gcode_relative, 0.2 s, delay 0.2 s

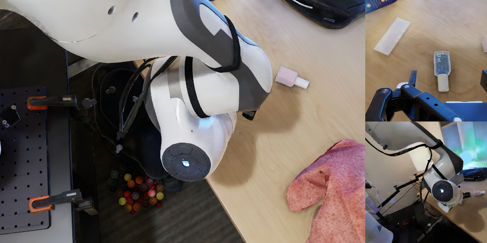R 536 73 67, 35 62 -71, 87 -49 0, 87. Camera 395 -275 926, 4 31 -95, 99 -13 0

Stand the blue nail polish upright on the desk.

G91 G1 X3.3 Y7.0 Z-11.0 A0.0 B0.0 C0.0 S74.2
